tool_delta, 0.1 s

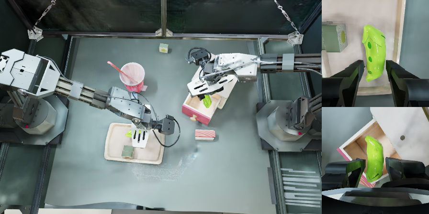R 150 820 384, -4 100 7, 92 1 40, 33. L -84 910 270, -2 100 0, 9 0 100, 31. Camera 955, -1 92 38, 100 1 0

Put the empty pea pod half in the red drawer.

R501500506499499500467 L498496505500500501469
